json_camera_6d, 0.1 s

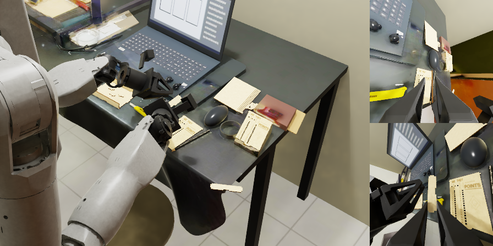R -57 -40 1403, 8 -30 95, 51 83 22, 19. L -52 -93 1439, 82 29 49, 55 -21 -81, 22. Camera 1025, -1 -73 -68
{"right": {"position": [-0.057, -0.040, 1.403], "rotation": [0.856, -0.468, -0.219, 0.510, 0.832, 0.219], "gripper": 0.019}, "left": {"position": [-0.052, -0.093, 1.439], "rotation": [0.135, -0.934, 0.329, 0.550, -0.206, -0.810], "gripper": 0.022}}

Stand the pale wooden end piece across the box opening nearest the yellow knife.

{"right": {"position": [-0.057, -0.040, 1.403], "rotation": [0.856, -0.468, -0.219, 0.510, 0.832, 0.219], "gripper": 0.013}, "left": {"position": [-0.045, -0.081, 1.438], "rotation": [0.130, -0.932, 0.339, 0.544, -0.219, -0.810], "gripper": 0.022}}
